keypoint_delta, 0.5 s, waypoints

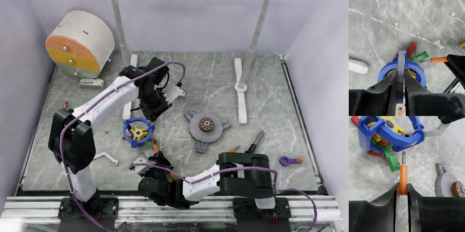R -31 882 353, -29 20 93, 71 -61 36, 11. L -46 807 469, 33 94 10, 38 -3 -92, 9. Camera 954, 3 86 51, 100 -4 0

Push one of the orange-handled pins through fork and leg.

R486508505525492510508504500 L505498505503498516510497500
